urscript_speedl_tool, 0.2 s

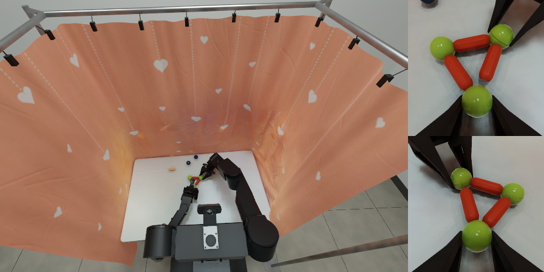R -23 1228 595, -64 59 -49, -63 -4 77, 33. L -84 1235 508, 16 71 69, 97 1 -23, 33. Camera 1252, 0 78 63, 100 1 0

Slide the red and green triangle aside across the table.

speedl(in_tool([0.000, 0.000, 0.000, 0.00, 0.00, 0.00]), a=5) # right
rq_move(196) # right
speedl(in_tool([-0.009, -0.006, 0.001, 0.01, -0.02, 0.01]), a=5) # left
rq_move(196) # left
